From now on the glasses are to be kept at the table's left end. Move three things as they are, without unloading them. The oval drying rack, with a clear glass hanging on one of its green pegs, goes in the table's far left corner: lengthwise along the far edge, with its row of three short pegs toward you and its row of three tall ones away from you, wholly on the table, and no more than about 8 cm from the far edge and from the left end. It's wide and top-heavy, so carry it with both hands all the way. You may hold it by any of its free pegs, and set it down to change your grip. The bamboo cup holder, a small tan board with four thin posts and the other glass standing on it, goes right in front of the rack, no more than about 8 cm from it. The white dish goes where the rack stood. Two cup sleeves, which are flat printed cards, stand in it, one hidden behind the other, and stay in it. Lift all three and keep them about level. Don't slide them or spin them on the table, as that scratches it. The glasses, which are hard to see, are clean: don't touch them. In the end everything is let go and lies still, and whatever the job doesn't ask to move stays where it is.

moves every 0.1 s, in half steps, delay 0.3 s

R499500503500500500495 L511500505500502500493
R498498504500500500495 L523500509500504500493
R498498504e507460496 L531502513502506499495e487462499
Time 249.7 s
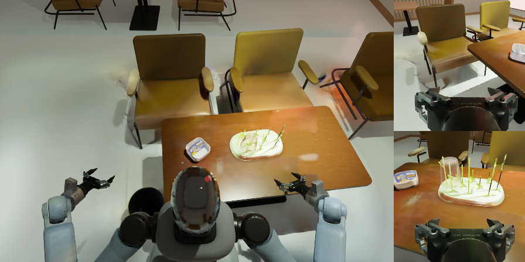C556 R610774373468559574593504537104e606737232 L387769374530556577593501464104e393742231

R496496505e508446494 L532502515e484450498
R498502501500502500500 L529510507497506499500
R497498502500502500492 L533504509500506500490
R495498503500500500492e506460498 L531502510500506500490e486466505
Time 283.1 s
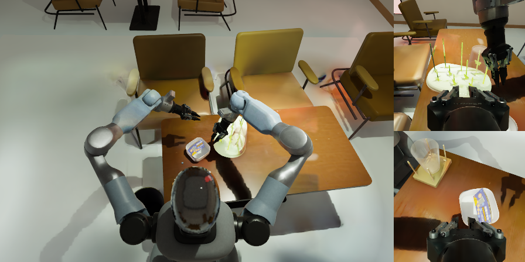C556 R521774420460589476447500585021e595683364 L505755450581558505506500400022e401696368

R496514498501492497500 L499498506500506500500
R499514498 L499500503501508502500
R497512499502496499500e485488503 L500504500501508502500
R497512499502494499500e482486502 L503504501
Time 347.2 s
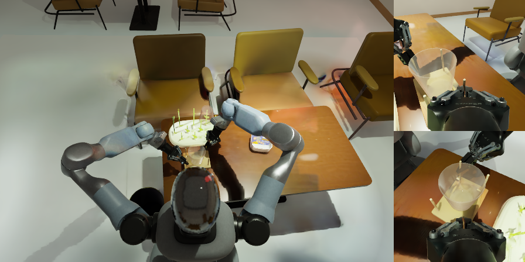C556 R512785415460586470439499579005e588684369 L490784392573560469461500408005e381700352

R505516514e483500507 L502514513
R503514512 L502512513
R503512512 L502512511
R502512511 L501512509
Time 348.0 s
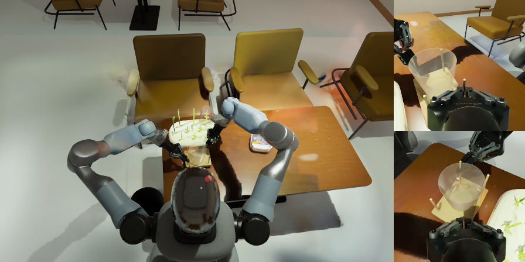C556 R513789420460586470439499579005e584686372 L491788397573561469461500408005e385702357

R501510504e485494503 L501510504
R499510503 L499510503
R501510502 L498510501
R500512500 L498512501
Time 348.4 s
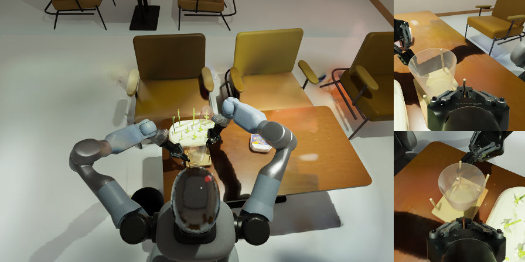C556 R513790421460586470439499579005e583687373 L491789398573561469461500408005e386703358

R500514500 L498512501
R500514500 L500512500
R500512500 L500512500
R501510502 L498508501
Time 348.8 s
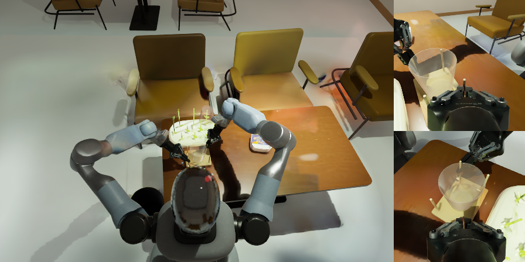C556 R513792421460586470439499579005e582687373 L491791398573560469461500408005e386704358

R498506501 L498506501
R498504501e491494501
Re491494501
hold
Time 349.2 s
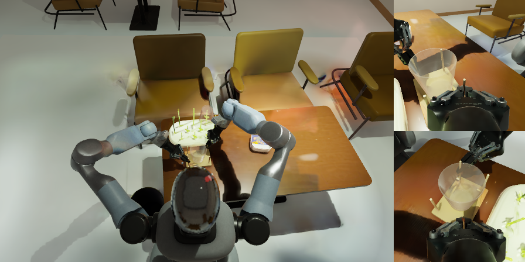C556 R513793421460586470439499579005e582688373 L491792398574560469461500408005e387704359

hold
hold
hold
hold
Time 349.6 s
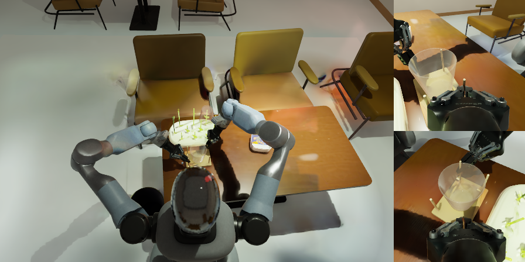C556 R513793421460586470439499579005e581687373 L491792398574560469461500408005e387704359

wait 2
R502502499500502500517 L499502498500500500518
R502502499500502500517 L499502498500500500518
R502500496497500499515 L500500500500500500515
R501498497498500501505 L501496502502500499505
L501496502
L501496502
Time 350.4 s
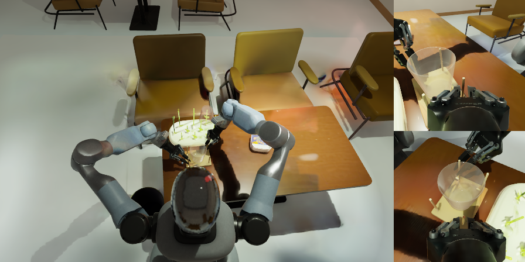C556 R513794422459587471440499580016e581687373 L491793398574560469461500408018e387705359

L501496502
R511472509 L479478512
R522446519 L456460520
R536416536 L431442537
